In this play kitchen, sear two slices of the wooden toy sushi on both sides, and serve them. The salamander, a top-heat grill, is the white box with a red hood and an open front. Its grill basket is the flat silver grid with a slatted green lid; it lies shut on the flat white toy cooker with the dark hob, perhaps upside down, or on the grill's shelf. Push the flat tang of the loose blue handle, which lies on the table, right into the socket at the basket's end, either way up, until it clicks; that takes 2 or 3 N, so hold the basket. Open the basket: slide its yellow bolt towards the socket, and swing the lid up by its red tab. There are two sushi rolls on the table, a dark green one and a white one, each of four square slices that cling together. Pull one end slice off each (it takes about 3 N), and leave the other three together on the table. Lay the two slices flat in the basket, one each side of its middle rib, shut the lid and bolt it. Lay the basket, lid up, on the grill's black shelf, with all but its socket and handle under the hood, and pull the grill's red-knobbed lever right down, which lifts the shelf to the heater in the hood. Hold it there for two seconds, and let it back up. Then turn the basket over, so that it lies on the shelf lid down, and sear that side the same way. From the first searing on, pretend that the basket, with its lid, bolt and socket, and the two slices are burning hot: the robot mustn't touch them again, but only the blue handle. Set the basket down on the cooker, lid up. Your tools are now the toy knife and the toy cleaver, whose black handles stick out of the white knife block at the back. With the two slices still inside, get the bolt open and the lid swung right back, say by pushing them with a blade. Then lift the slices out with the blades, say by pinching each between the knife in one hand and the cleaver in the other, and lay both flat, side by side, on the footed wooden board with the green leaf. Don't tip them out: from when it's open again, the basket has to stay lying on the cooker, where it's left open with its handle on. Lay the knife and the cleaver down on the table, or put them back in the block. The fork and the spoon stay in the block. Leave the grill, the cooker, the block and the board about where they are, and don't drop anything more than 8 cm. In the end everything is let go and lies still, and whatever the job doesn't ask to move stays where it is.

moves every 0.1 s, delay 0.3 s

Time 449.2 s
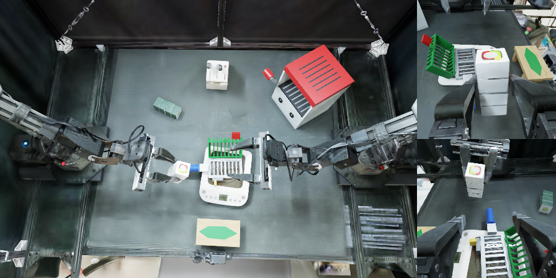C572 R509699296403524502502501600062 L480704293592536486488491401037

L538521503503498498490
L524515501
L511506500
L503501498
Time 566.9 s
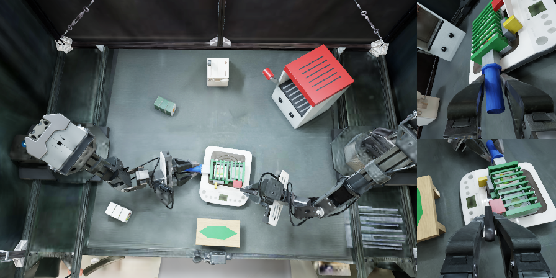C572 R523723281421556527532500595010 L490732300594527520494572431020

R502491493
R512489491
R521486489499499500492
R528486488499497497492
R532488493498495493492
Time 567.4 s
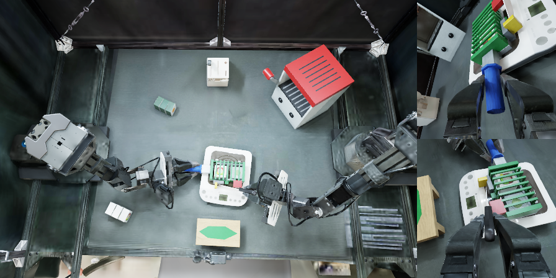C572 R523723280422556527532499595010 L490732300594527520494572431020

R533489495497494491492
R524493497497496493492
R521496499497497494492
R520498502498497494492
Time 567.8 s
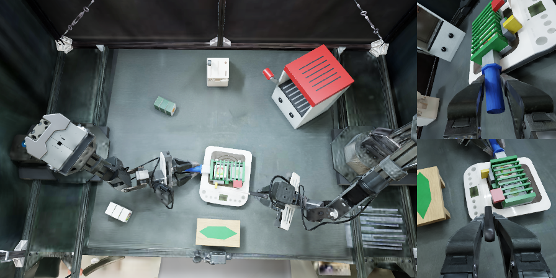C572 R532719277423560524529498596010 L490732300594527520494572431020

R520498502498497494492
R514500500498498496492
R512501501498498497492
R511502502499498497492
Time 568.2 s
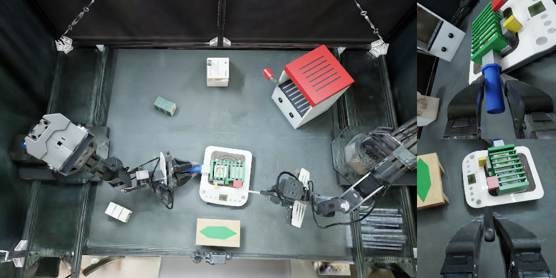C572 R538717278427566520526499597010 L490732300594527520494572431020

R510502503
R509502504499499498492
R509502504499499497492
R509502505499499497492
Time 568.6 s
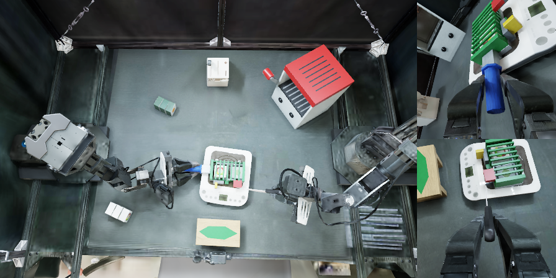C572 R542717279429569518525500597010 L490732300594527520494572431020

R507502504
R505502502
R503502500
R503501500
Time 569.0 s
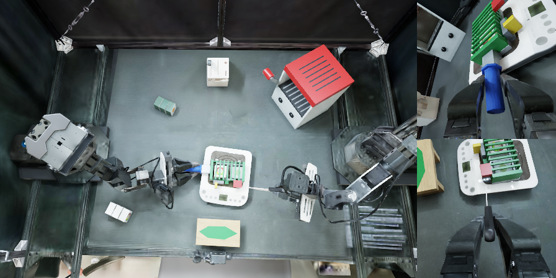C572 R544717280431570517524500597010 L490732300594527520494572431020

R502501500
R502501500
hold
hold
hold
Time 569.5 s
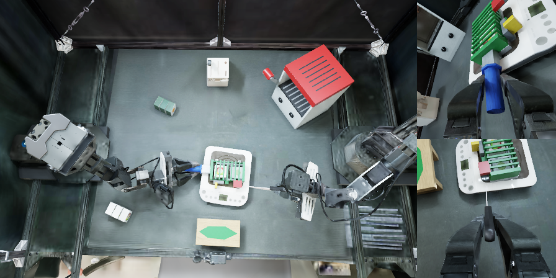C572 R545717281431571517524500597010 L490732300594527520494572431020

hold
R493502502
R487505504499501501492
R481504505
R478503504
R480493500
R483487500
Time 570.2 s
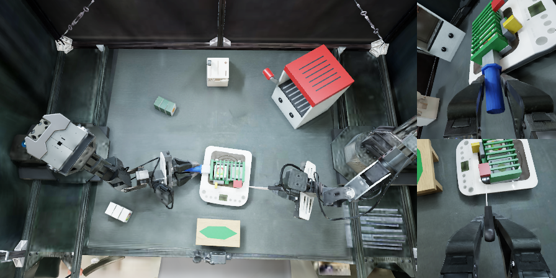C572 R543718282431571516523500597010 L490732300594527520494572431020

R489480501
R492474501
R494470504
R495470507498501502492
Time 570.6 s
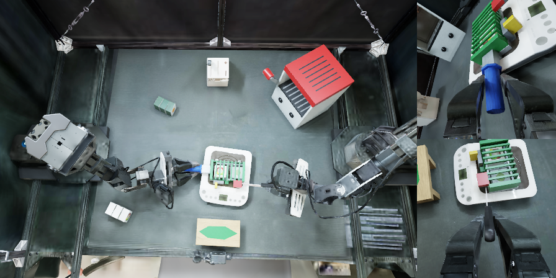C572 R538717283432571517523499597010 L490732300594527520494572431020

R495471511498501502492
R496473513498502502492
R495475516497502502492
R496477518498502502492
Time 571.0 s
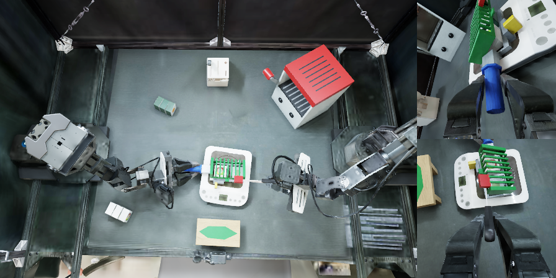C572 R538710286432571517523499597010 L490732300594527520494572431020

R495480521498502502492
R496483521
R496487523498501502492
R497491524
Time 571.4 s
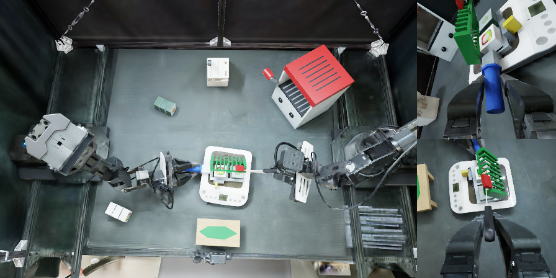C572 R538703292432571517523499597010 L490732300594527520494572431020

R499497523
R499500522
R499503520
R499504519
